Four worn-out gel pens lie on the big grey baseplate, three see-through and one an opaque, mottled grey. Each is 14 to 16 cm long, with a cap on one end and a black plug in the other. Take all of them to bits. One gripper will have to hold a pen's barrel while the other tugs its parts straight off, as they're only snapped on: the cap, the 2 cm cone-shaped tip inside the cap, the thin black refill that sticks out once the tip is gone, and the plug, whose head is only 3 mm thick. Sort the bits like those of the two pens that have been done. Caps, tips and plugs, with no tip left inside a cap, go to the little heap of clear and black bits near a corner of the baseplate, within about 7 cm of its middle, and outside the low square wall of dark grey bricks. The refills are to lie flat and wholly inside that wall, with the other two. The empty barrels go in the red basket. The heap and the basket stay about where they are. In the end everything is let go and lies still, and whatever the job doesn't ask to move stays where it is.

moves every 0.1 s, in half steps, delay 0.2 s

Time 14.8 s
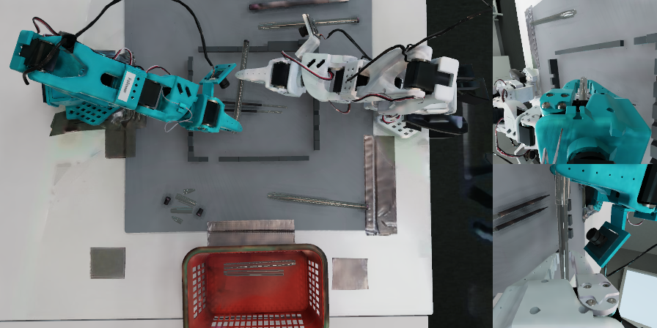C589 R488706287411543513543590497008 L491707265568568475431572507009

R496500492 L480506447495516520493
R498500492 L472514453501512532493
R500502494 L467514461503506536493
L467514465505504538493
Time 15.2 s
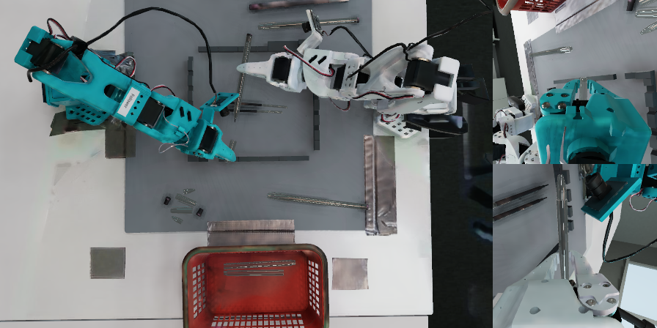C589 R488706290411543516543590495008 L487708253556575465424563512009

L467514467507502536493
L467516467509502536493
L467518469513500534493
L477512479509500520493
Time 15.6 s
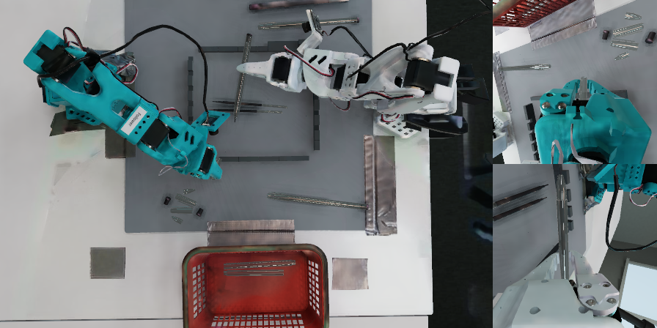C589 R488706290411543516543590495008 L482710247535588468410541515009

L482516485508502514493
L482520485507500516493
L480520487507500516493
L482516489508500512493
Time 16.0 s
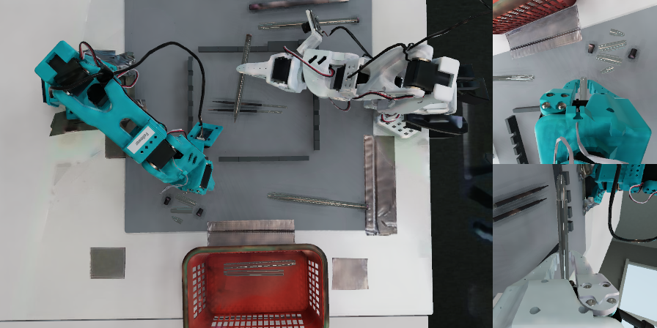C589 R488706290411543516542590496008 L479713244523594473405528516009

L486512492506500508493
L492512496
L494514498
L494516498
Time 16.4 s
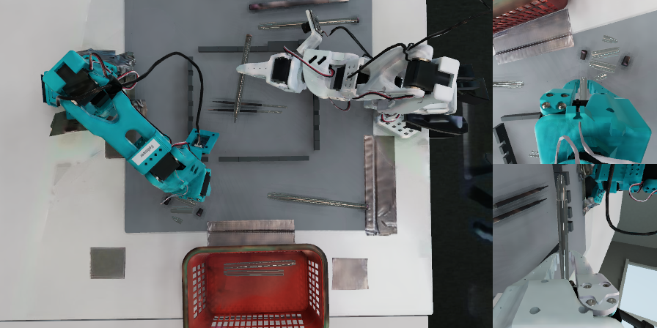C589 R488706290411543516542590496008 L477715243518596477404522517009

L494518498
L492512500
L492508500502500502514
L494504498500500502510
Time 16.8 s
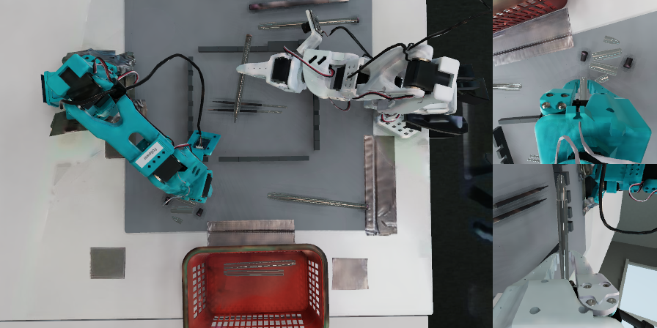C589 R488706290411543516542590496008 L477717242518595476404523517009

L494504498500500502507
L494504498
L494502498
L494502500
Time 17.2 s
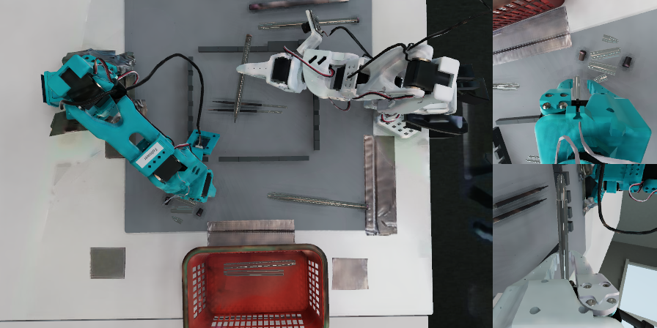C589 R488706290411543516542590496008 L477717242518595476404522517017

L496502502
hold
hold
hold
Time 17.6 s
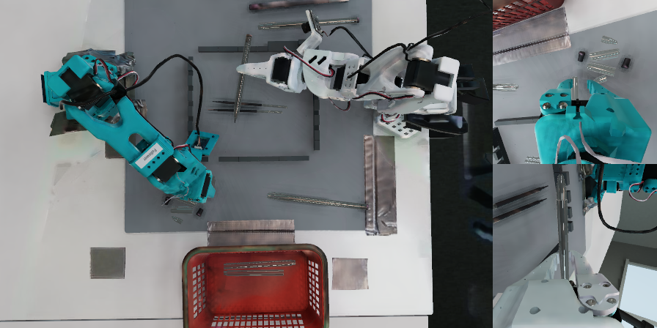C589 R488706290411543516542590496008 L477718242518595476404522517017

L502480506498502496500
L506456512494502490500
L515458529489502478500
L527470543487502468500
L532480549489498464500
L532480547491496462500
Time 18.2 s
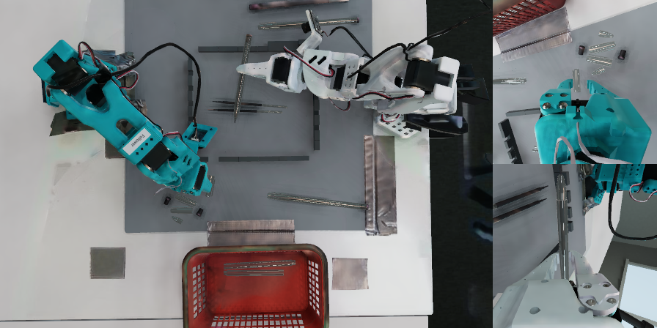C589 R488706290411543516542590496008 L477712247528592471408534519017

L530482549495494462500
L530482549497492460500
L530484549501492462505
L530484551503490462505
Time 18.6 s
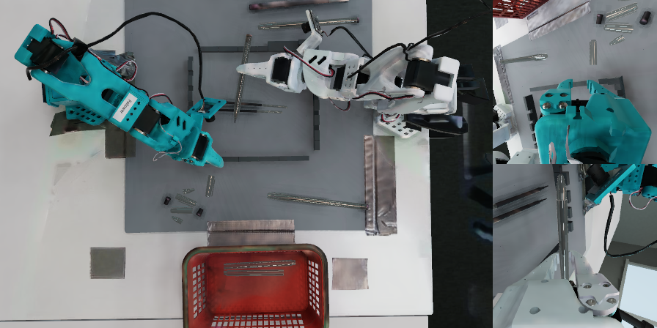C589 R488706290411543516542590496008 L483710256551579468420558515017

L528492549505486472500
L525500543506484486500
L521500537506486492500
L515502531506490496500
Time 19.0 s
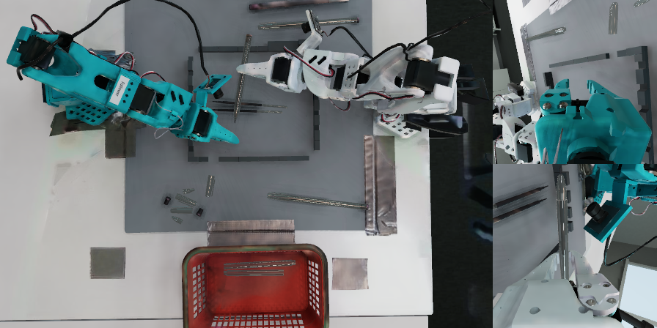C589 R488706290411543516542590496008 L489708264568568474432573510022

L511500526506492498500
L507500524506492498500
L507498522506494498500
L505496520506494498500
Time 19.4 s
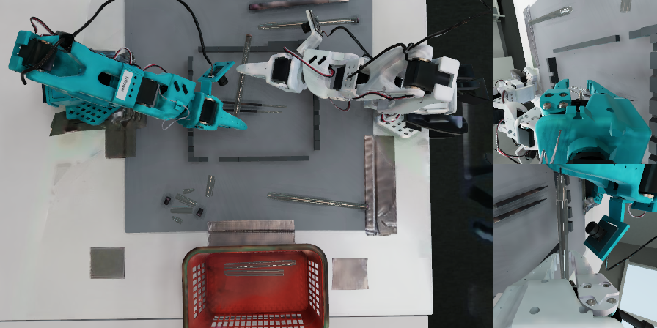C589 R488706290411543516542590496008 L491708269571568480432573509022

L505498516504494498500
L506494510502496498489
L508492506502498498489
L508492506502498498482
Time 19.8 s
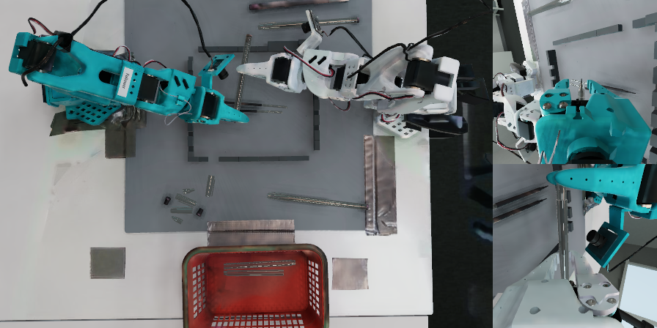C589 R488706290411543516542590496008 L491708271571568483432573509019

L508492506502498500487
L506496506502498500495
L502500506
L504498506
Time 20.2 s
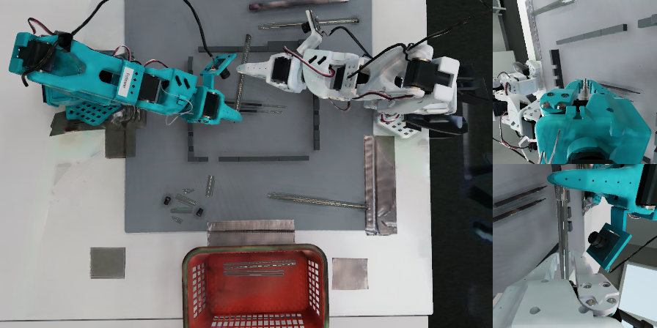C589 R488705290411542516542591496008 L492707271572567483433574509005

L504498506
L502498506
L502500506
L502498504
L502498504
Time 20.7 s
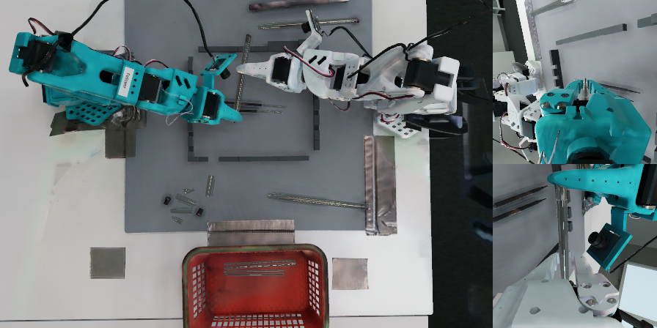C589 R488706290411542516542591496008 L492707271572567483433574509005

L502498504
hold
L500500490498502500497
L497500480494506502497
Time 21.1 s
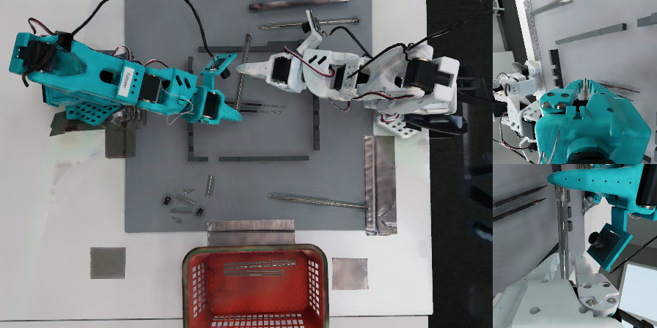C589 R488706290411542516542591496008 L492707271572568483433573510005

L497498470492508502497
L495498460490512502497
L494500454490514502497
R500500506 L492500452490516502497
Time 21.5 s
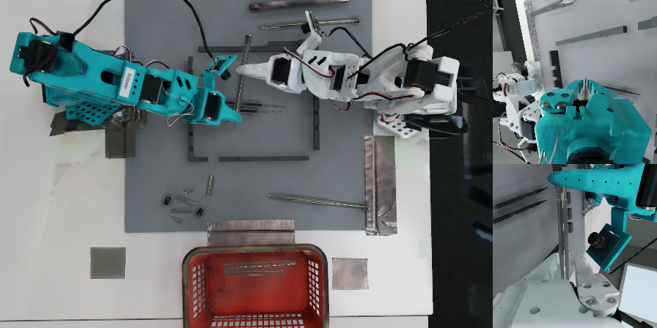C589 R488706288410542514542591497008 L492707269571568481432573507005

R502500508 L478502437496524510497
R502498510 L467506423499534518497
R502500514500506500493 L455508420503538526497
L456510446507526530497
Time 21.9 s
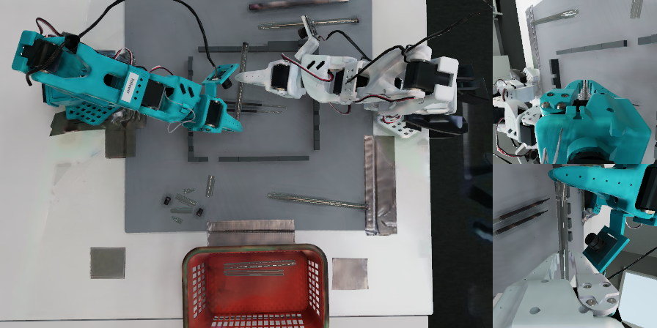C589 R488705289411542515542591496008 L489708260563572470429569514004

L456510450509524530497
L456510452511524530497
L456512454513522530497
L457514457515522527497
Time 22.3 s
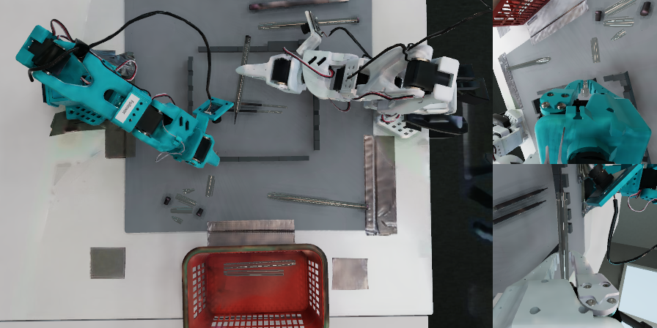C589 R488705289411542515542591496008 L481710252540586469418549530004

L471508469509516516497
L475512475508512512497
L475516477508512512497
L475516477510512512497
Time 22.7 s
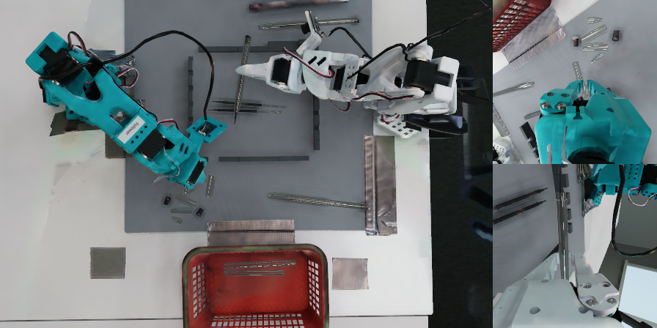C589 R488705289411542515542591496008 L476712246525593473416535541004

L477512479508510510497
L483508483504508506497
L486510490502506504497
L490512494
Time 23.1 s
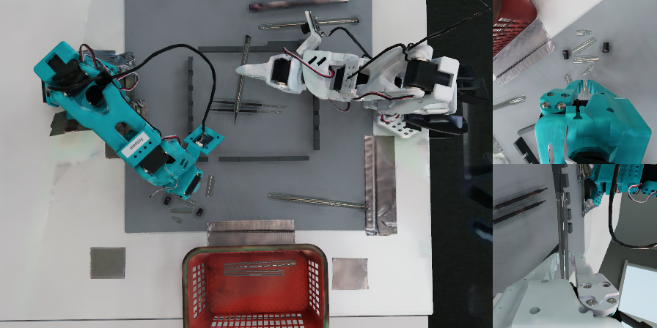C589 R488705289411542515542591496008 L473715244518596477416527547004

L492514492
L492516492
L490514494
L490508494500504500514
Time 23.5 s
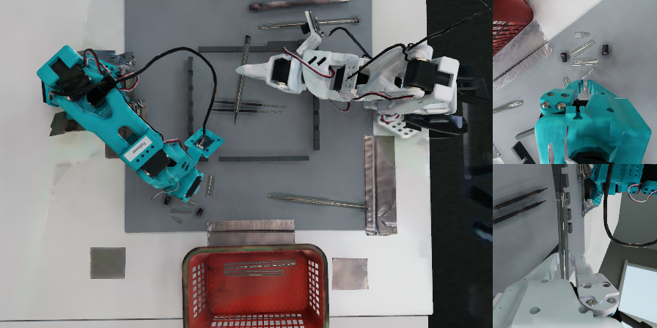C589 R488705289411542515542591496008 L473717243517596477416527547004

L492502494498504500511
L490502494500502500508
L490502494
L492500494
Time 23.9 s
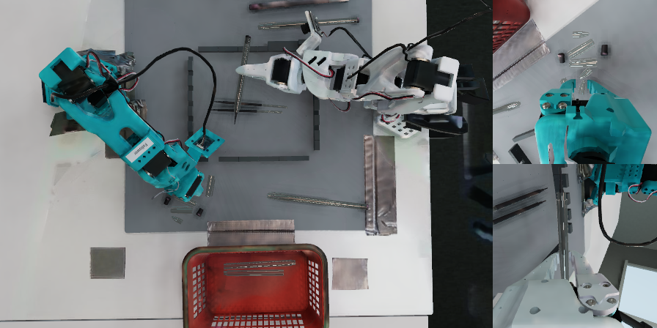C589 R488705289411542515542591496008 L473718243517596477416526547014

L494500494
L496500498
hold
hold
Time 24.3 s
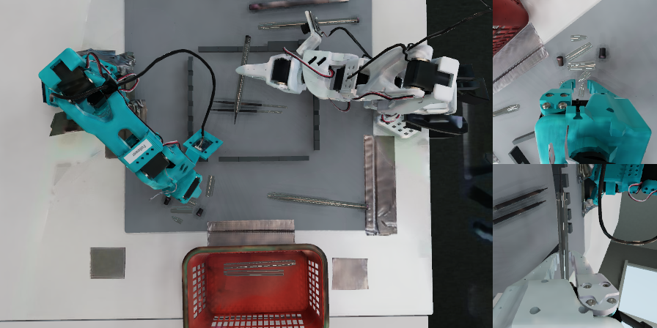C589 R488705289411542515542591496008 L472718243516596477416526548014

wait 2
L506476504496498496500
L512454510492496492500
L523458525485488481500
L535472537481482473500
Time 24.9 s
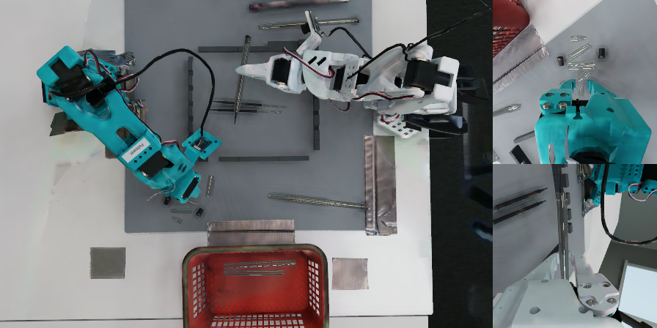C589 R488705289411542515542591496008 L472714243518595475417528547014

L537482543483480471500
L539482541483480469500
L537484543485480467506
L537484543487478468506
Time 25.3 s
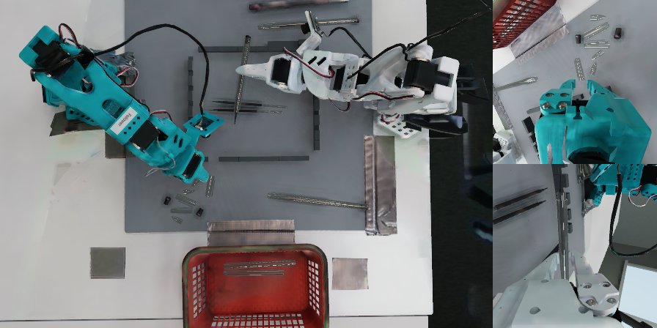C589 R488705289411542515542591496008 L479710250539586466419549531014

L538486545489478468506
L538488547493476468500
L530496553501478480500
L524502551506480490500
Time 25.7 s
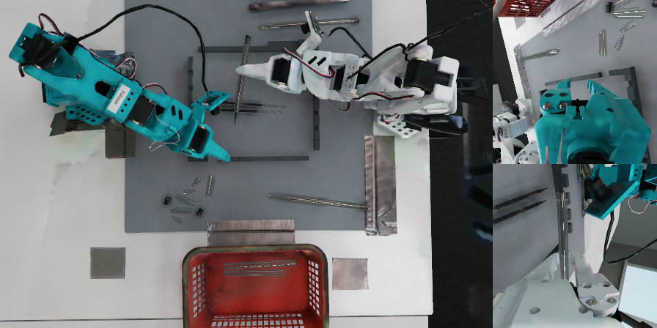C589 R488705289411542515542591496008 L486708258562571467429569514021

L520502545508482494500
L513504532506488496500
L509504528506492498492
L507502528508492500492
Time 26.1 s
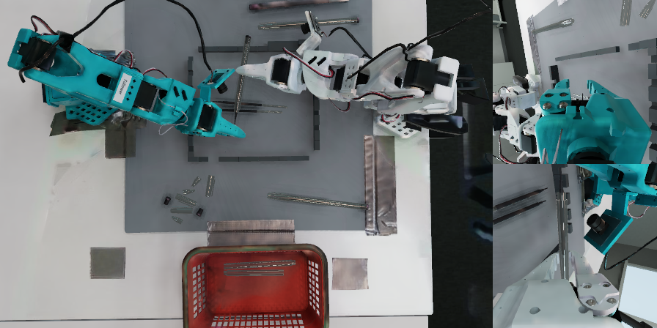C589 R488705289411542515542591496008 L490707266570567476433574508022

L505500526508492500495
L505498520506494500500
L506496512504496500493
L506494506502498500493
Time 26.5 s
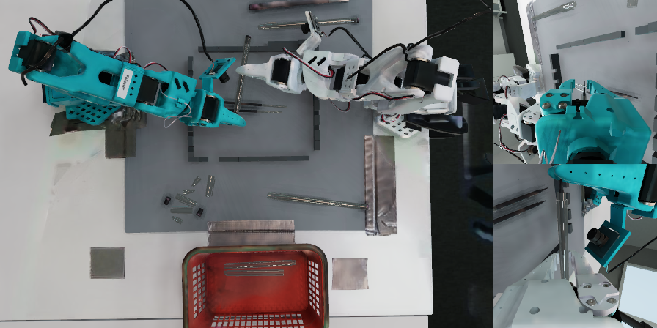C589 R488705289411542515542591496008 L491707270572567481433574508015

L508494512502496500500
L505498518504492500500
L504500514
L504498508502498500495
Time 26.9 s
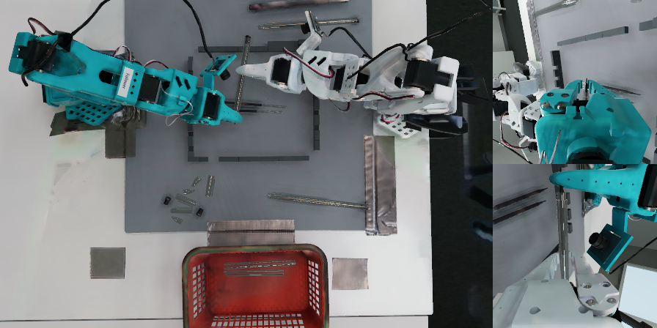C589 R488705289411542515542591496008 L492707271572567483433574507005

L504498508502498500495
L502498508
L502498508
L504498508
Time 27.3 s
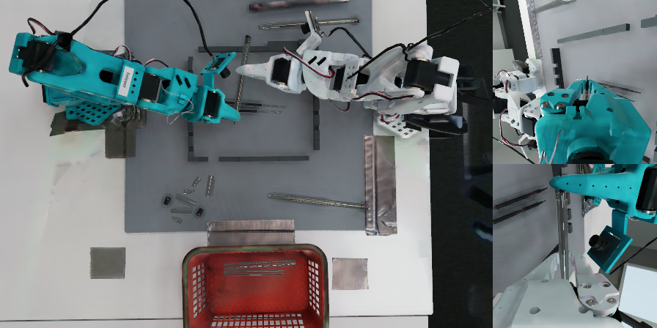C589 R488705289411542515542591496008 L492707271572567483433574507001

L502500506
hold
L502498502
hold
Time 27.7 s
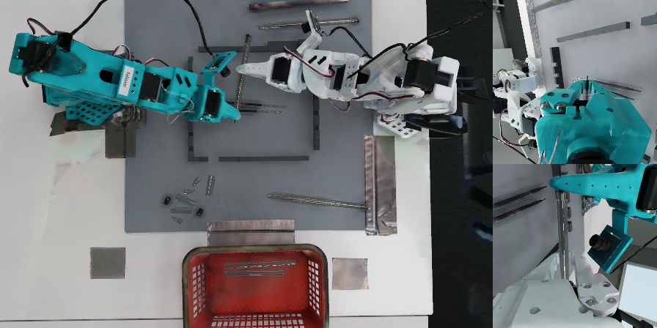C589 R488705290411542516542591496008 L492707272572568484432573507001

hold
R502500504498502500493 L500500496502504500500
R504502510498504500493 L498500492504508500500
R509500520500510502493 L495500480502512500500
R515502531500516500493 L489500468500518500500
R520498545500522500493 L483500457500524500500
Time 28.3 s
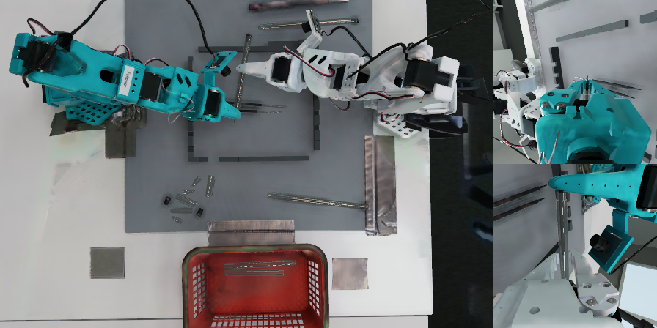C589 R488705290411542516542591495008 L492707272571568484432573509001

R526498545500524500493 L480500451500526500500
R519498529502516502493 L483498463498520498500
R519500525500514502493 L483500469500518498500
R523504523500514498493 L481500469500518500500
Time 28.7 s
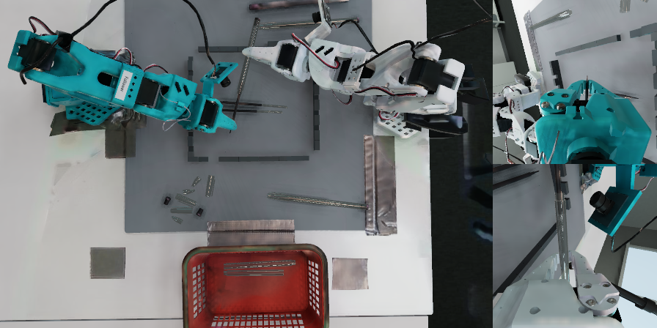C589 R491705297413541527540591491008 L490706266569568477434573517001

R523502523500514498493 L481500469500516500500
R519504517500512498493 L483500475498514500500
R514504510498508498493 L487502482500510500500
R516504509498508498493 L487502484500510500500
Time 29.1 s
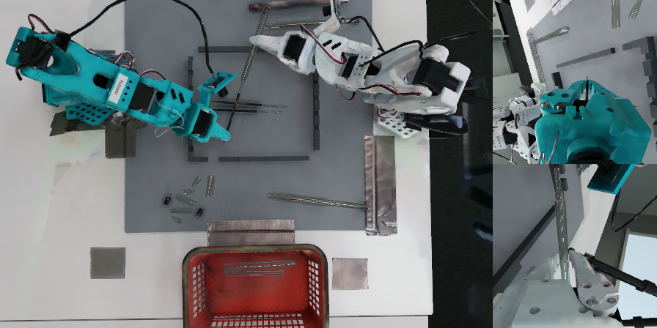C589 R493704301415539535538592488008 L488706262568568471436574522001

R518504511500508498493 L485502481500512502500
R518506513500508498493 L483502481500512502500
R518506511498508498493 L485502481500512500500
R514506504498506498493 L488504486500508500500
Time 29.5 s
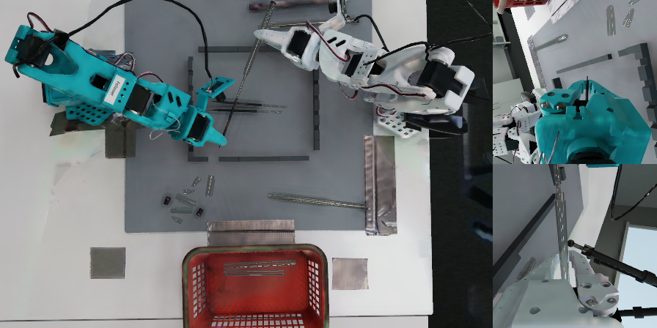C589 R495704303416539538537592487008 L487706260567568468437574524001

R510506500 L490504490500506502500
R508508500 L492502492
R508508500 L492502492
R508508500 L492502492
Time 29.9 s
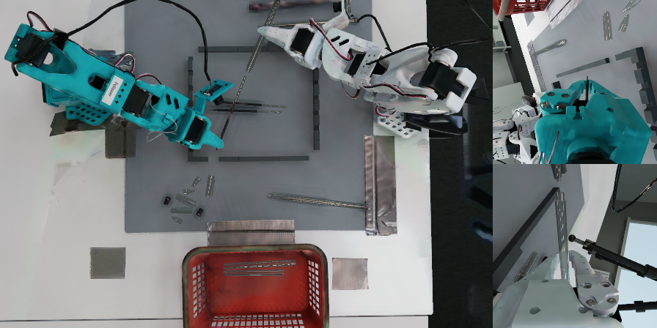C589 R496704304417539540537592486008 L486706260566568467437573525001

R508506500 L492502492
R506506500 L496502494
L496502496
hold
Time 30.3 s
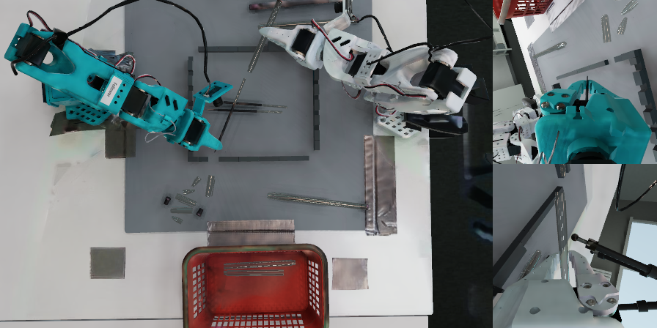C589 R497705304418540540538591486008 L485706259565568466438574527000

hold
hold
hold
L500504504512508502500
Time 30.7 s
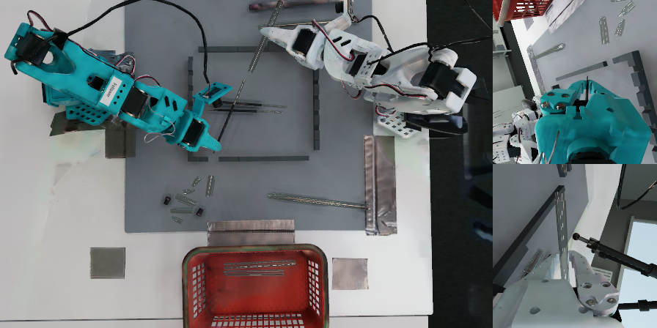C589 R497705304418541540538591485008 L485706259565568466438573527000

L500506508526516505500
L502506510530518507500
L502506512528518509500
L502508514528518509500
L504508514528518511500
